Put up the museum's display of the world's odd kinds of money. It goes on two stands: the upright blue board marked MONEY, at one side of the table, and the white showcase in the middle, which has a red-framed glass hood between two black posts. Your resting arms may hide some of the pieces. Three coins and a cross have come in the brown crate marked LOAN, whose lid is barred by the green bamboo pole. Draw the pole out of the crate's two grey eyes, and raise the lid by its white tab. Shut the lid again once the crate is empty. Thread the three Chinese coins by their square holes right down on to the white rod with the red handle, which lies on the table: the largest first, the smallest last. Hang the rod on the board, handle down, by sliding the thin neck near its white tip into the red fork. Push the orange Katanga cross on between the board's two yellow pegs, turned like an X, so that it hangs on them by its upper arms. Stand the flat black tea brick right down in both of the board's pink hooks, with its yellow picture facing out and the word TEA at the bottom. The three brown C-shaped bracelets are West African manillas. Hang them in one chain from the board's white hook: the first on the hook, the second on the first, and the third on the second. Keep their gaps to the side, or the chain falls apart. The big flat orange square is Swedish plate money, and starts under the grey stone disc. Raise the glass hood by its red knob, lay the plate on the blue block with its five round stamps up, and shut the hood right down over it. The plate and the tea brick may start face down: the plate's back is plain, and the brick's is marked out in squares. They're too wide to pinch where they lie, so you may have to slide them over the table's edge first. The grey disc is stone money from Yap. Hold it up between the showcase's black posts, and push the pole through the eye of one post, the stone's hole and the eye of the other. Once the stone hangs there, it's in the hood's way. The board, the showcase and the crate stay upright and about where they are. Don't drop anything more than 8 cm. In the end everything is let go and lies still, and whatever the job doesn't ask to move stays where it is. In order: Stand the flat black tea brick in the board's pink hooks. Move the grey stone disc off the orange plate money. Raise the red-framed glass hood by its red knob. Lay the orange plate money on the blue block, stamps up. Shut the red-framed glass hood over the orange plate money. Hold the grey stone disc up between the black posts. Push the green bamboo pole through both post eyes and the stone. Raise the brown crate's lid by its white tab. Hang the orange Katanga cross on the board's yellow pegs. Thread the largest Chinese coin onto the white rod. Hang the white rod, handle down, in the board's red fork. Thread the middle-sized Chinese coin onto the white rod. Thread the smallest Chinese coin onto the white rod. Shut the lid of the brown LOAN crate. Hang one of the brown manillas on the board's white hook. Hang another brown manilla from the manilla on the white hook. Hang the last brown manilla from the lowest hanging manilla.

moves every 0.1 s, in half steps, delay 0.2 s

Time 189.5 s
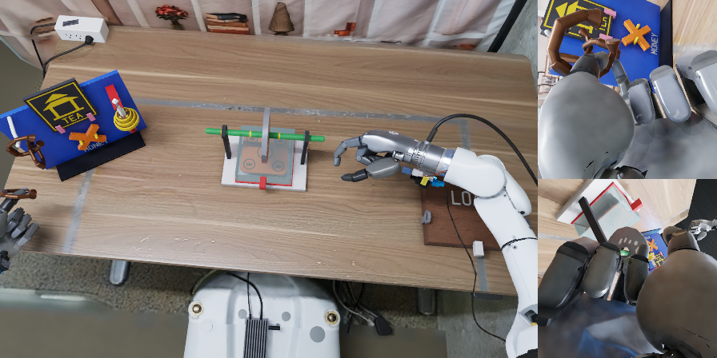C567 R539704342432567469536493407026e607667249 L358715335553472580490592539006e375661196

L484520547474472461497
L486522547474472461497
L490520547474472461497e506534546
L490522547474472459497e508534554
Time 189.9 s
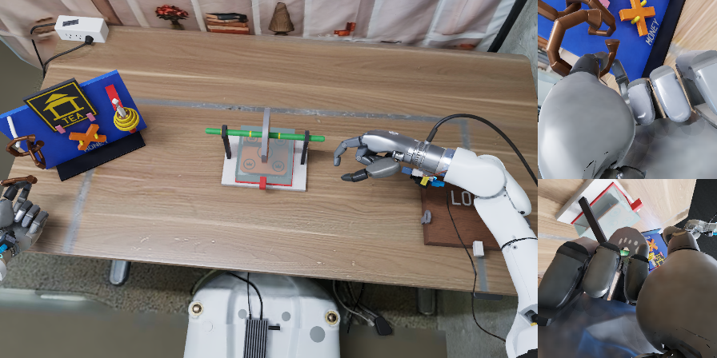C567 R539704342432567469536493407026e607667249 L355722343526478594513597519006e375665203

L492510540482476467497
L491506532487482477497
L493502518493490488497
L494498510
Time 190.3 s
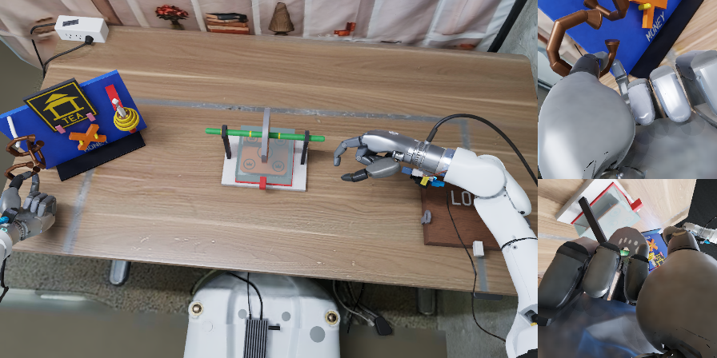C567 R539704342432567469536493407026e607667249 L354727349505490599535594508006e376669210

L496500502
L496502498
L496500498
L496502498
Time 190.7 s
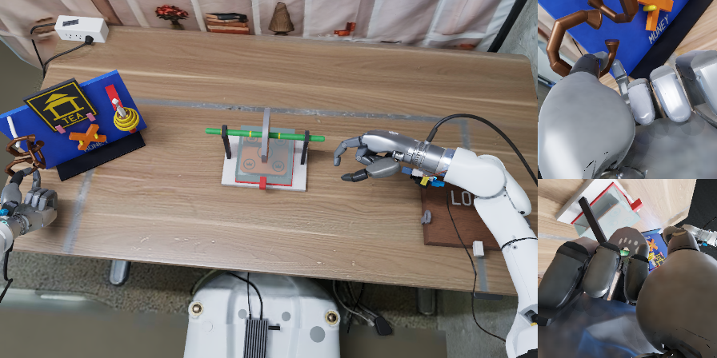C567 R539704342432567469536493407026e607667249 L353726351504490599535593508006e376670213

L496500498
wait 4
L508502504496502500497
L516502507492504500497
L525498513
L529496517
L533498517e494490510
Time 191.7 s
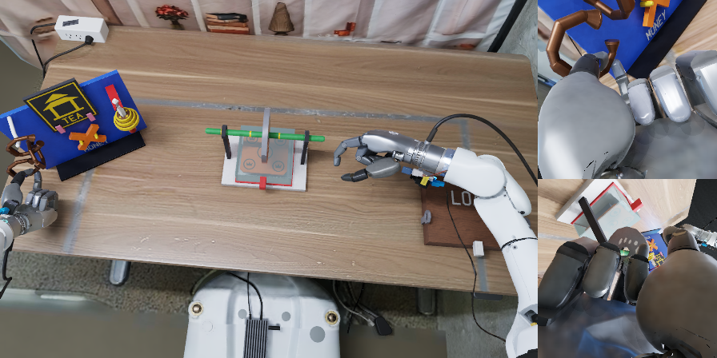C567 R539704342432567469536493407026e607667249 L355727351505494600535594504006e376669214

L533498517e493488512
L527502513
L520506507
L512504507
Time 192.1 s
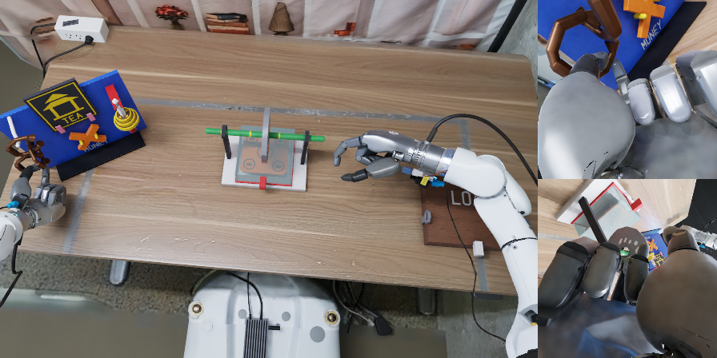C567 R539704342432567469536493407026e607667249 L360727354505494600535594504006e375668216

L510504508
L508506508e494488510
L508508508e492488510
L508514508
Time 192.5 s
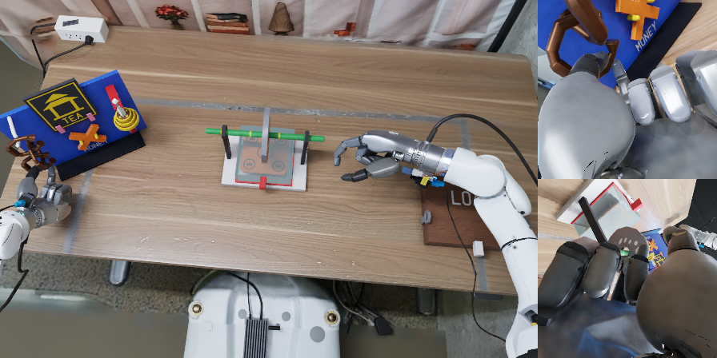C567 R539704342432567469536493407026e607667249 L362728355505493600536593504006e375668217

L510520508
L510516510
L508514510
L506510506
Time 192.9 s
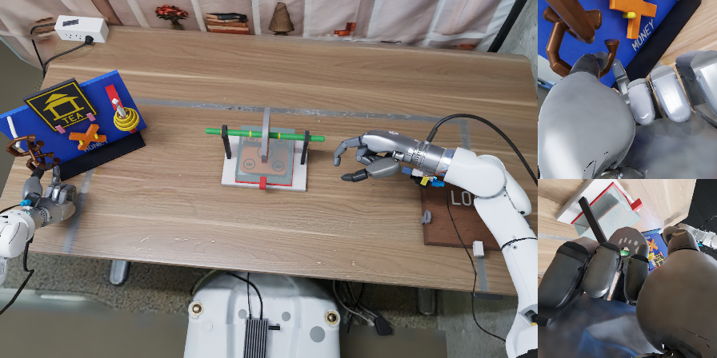C567 R539704342432567469536493407026e607667249 L363731356505494600535594504006e375668218

L502504504
hold
hold
hold
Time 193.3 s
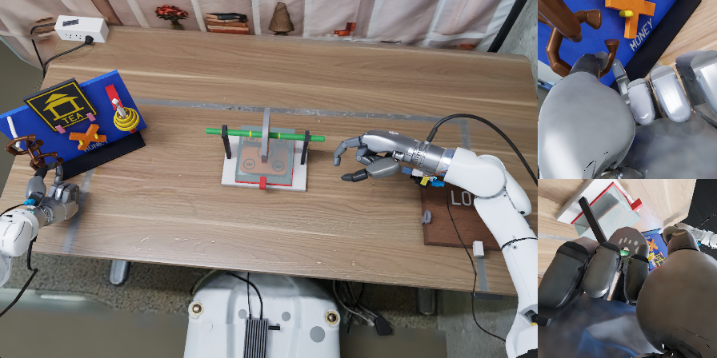C567 R539704342432567469536493407026e607667249 L364732357505494600535594504006e375669219

hold
L502500500500500498523
L502500500500500500523
L500500500500500500514
hold
L499500482
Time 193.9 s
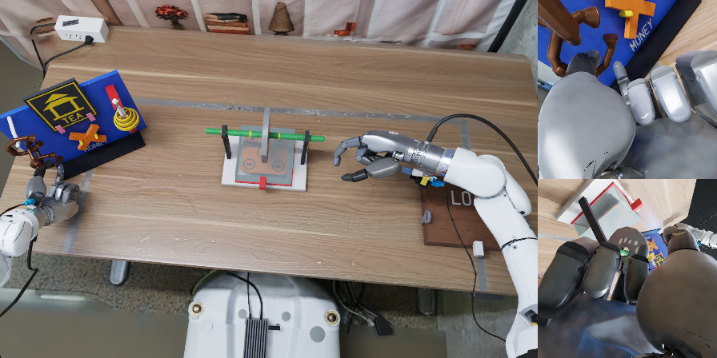C567 R539704342432567469536493407026e607667249 L364732357505494600535593504023e375669219

L498502464
L502506450
L503506442
L517498431
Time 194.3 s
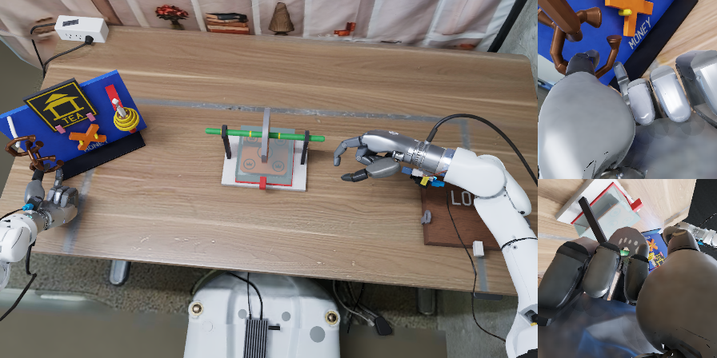C567 R539704342432567469536493407026e607667249 L364732352505493600536593504023e375668214

L530492421
L533494428
L525498441
L513498467
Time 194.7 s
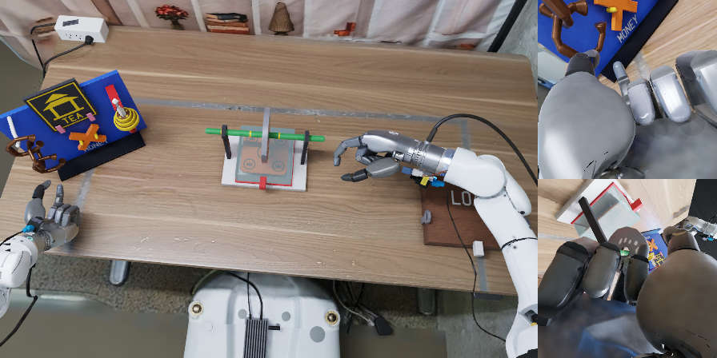C567 R539704342432567469536493407026e607667249 L369730339505493600536593505023e376666203

L503500486
hold
hold
hold
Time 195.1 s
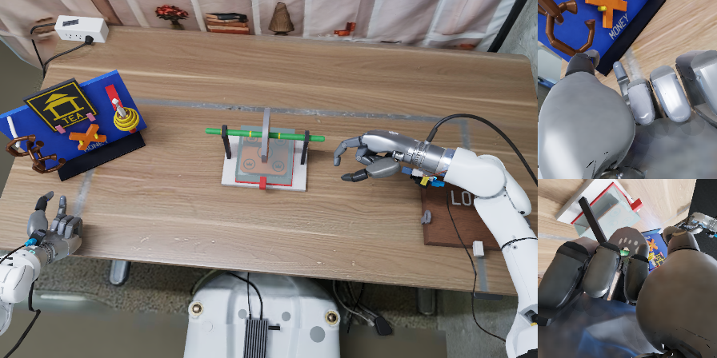C567 R539704342432567469536493407026e607667249 L370730335505494600536593504023e377665198

hold
hold
hold
hold
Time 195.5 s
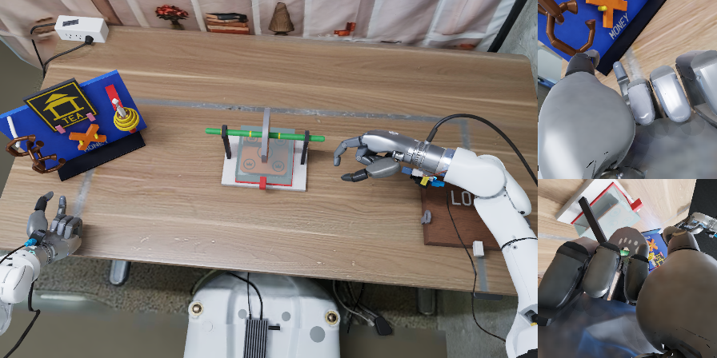C567 R539704342432567469536493407026e607667249 L370730335505494600535593504023e377665198

hold
hold
hold
hold
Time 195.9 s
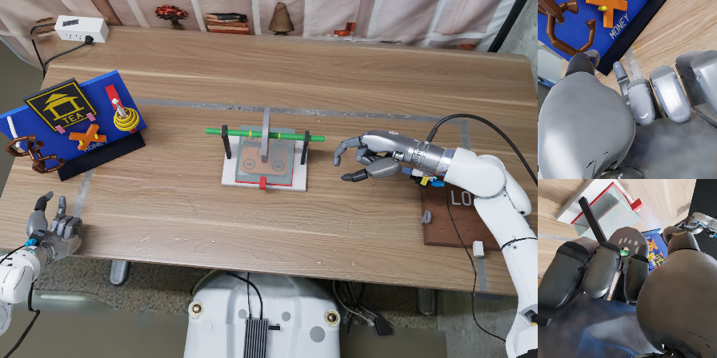C567 R539704342432567469536493407026e607667249 L370730335505494600535593504023e377665197

hold
hold
hold
